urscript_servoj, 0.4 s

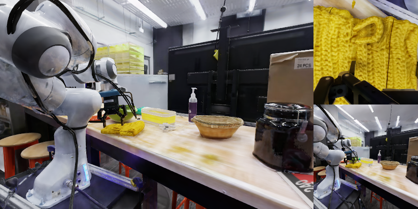R joints 30 -70 -34 -175 -39 96 6, 199 -50 20, -11 -18 -98, -38 92 -13, 88. Camera -385 -579 235, 89 43 -13, 44 -90 0
servoj([0.5152, -1.2296, -0.5916, -3.0610, -0.6890, 1.6687, 0.1017])
rq_move(0)

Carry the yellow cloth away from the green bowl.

servoj([0.6558, -1.3530, -0.8075, -3.0508, -0.8366, 1.5799, 0.2079])
